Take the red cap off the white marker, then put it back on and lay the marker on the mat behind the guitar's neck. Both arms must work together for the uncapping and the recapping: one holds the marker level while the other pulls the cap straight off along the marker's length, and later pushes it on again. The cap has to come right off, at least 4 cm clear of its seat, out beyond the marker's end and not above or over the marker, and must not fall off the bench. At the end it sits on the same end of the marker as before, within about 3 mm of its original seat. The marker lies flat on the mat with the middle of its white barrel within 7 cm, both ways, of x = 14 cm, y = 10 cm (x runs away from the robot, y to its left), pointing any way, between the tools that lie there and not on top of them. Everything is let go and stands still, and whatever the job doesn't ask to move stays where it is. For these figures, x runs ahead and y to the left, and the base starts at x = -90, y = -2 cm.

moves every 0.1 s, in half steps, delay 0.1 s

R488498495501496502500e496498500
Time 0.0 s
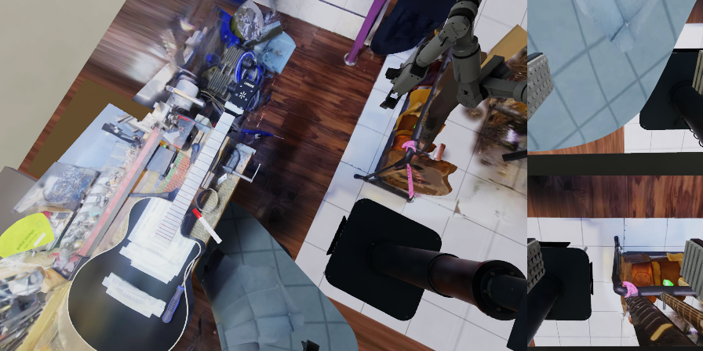C581 R601723353498600500543501590083e650693341 L525722156500600503543497590083e559702139 E500537

R455490478502482508500e486490498 L500500496
R416478457504466516500e474480497 L500500496
R384464429505452524500e462472495
R366452395505442529500e454462494
R364446365502434530500e448454495
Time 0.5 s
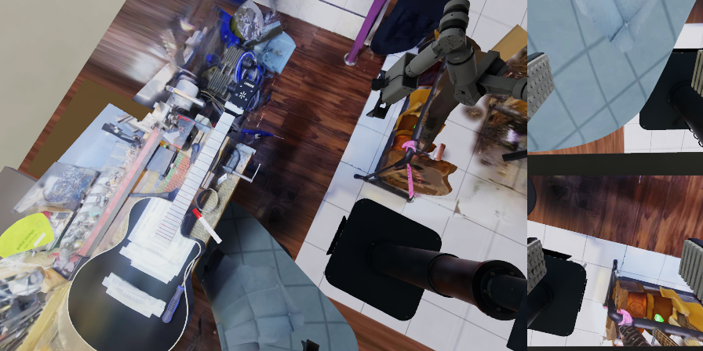C581 R582717341483599501515502599082e645688341 L525722156500600503543497590082e559702139 E500537

R374440335500428531500e446446496
R396438308498428528500e445438494
R429446296497430524500e447436493
R460452296495432521500e452434493
R489462313494440514500e456434493
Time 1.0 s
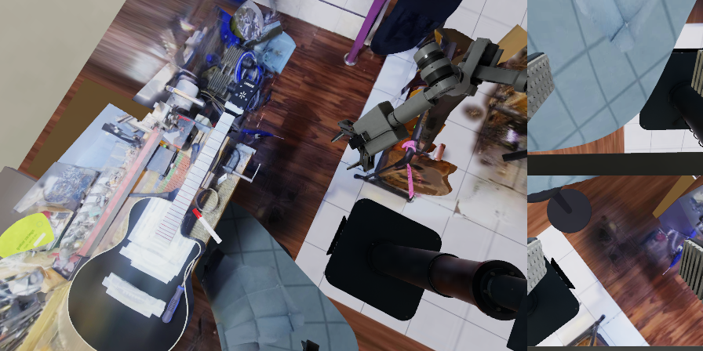C581 R555702292463591479449499586082e632674340 L525722156500600503543497590082e559702139 E500537

R511472335494450510500e461436493
R523482363494458505500e468442494
R526488395495468503500e474452493
R524494427496478502500e481464494
R515496459498488501500e489480496
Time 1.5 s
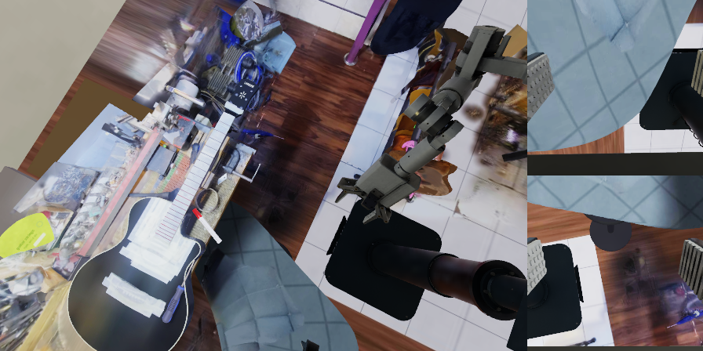C581 R559697255470587460419499559082e623659339 L525722156500600503543497590082e559702139 E500537

R504498485e494492496
R499498494
R499498494
R499498494
R500498496
R498498496
R498498496
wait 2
B505499501
B510499501
B514498500
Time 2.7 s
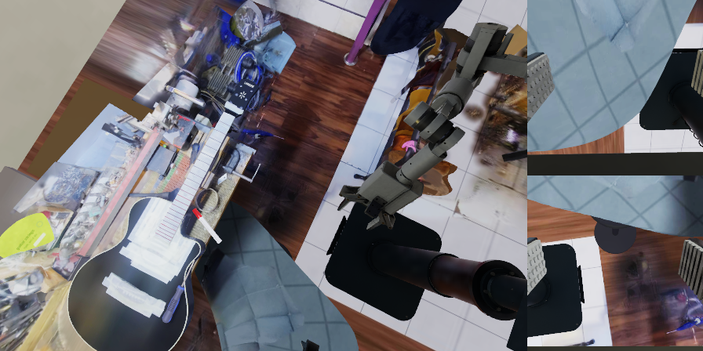C581 R560697252471587459417499556082e622657339 L525722156500600503543497590082e558702139 E500537

B517498500
B518498500
B518498500
B518497500
B518497500
